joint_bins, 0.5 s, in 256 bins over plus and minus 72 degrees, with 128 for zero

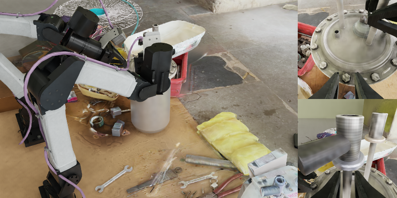R joints 11 88 53 28 -65 -8, 357 31 299, 25 97 -5, 97 -25 4, 17. L joints -27 55 49 -29 -14 -8, 296 81 258, 82 -16 -55, -20 -98 -2, 19. Camera -86 -905 859, 35 74 -58, 90 -44 0

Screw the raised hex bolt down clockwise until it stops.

128 128 128 128 128 128 0 110 142 137 116 93 96 57
